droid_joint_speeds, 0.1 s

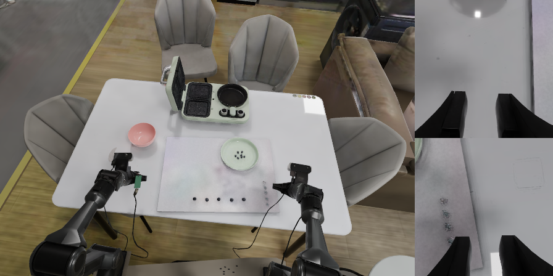R joints -14 74 -46 7 37 -11, 303 -340 145, 47 -5 -88, -11 -99 0, 23. L joints -6 72 -41 3 36 -8, 289 284 138, 47 3 -88, 6 -100 -1, 24. Camera -99 -29 1029, 56 3 -83, 9 -100 3

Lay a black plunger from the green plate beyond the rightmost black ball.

[0.00, 0.00, 0.00, 0.00, 0.00, 0.00, 0.74, 0.50, 0.03, -0.05, -0.19, 0.01, 0.37, 0.72]
